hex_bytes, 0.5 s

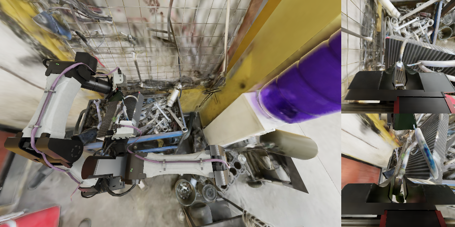R -223 489 116, -45 32 84, 80 57 21, 26. L -214 498 316, 67 72 19, 24 4 -97, 18. Camera 731, 8 90 42, 100 -8 0

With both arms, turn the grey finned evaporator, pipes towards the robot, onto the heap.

6F78AC8537E67EE782FEE6F98208D17B97DF7C1FFF
